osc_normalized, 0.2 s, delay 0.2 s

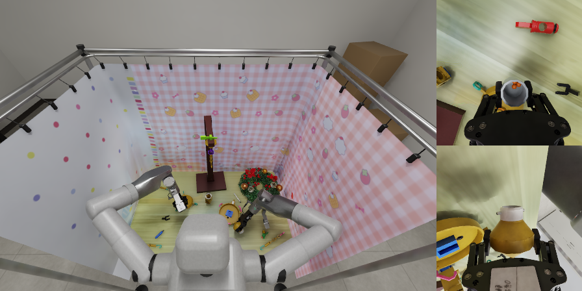R 252 -158 96, -37 55 -75, -84 14 52, 57. L 346 179 135, -23 -24 -94, -50 86 -10, 31. Camera -113 -31 1173, 69 0 -72, 0 -100 1

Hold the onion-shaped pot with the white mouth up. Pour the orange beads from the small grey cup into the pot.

[0.038, 0.070, 0.034, 0.137, 0.029, -0.059, -0.29, 0.068, -0.088, 0.119, -0.020, -0.122, -0.022, 0.46]
